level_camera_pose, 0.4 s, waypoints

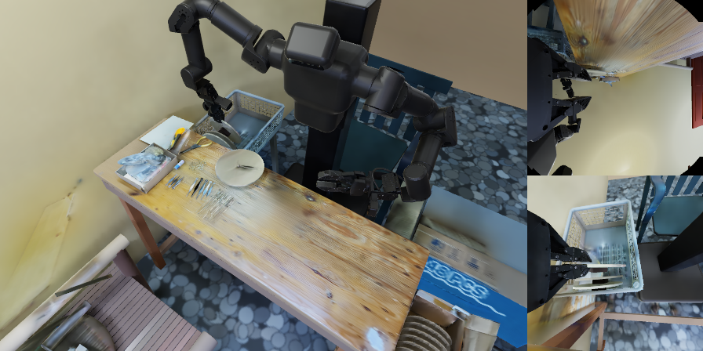R -221 1072 1314, 20 95 26, -55 33 -77, 7. L 201 895 764, -99 -1 12, 1 -100 0, 40. Camera 1343, 0 75 66, 100 0 0
R445768578520595526445533423007 L550724441401499512501400500040

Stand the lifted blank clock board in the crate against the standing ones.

R445775585513597519448523418000
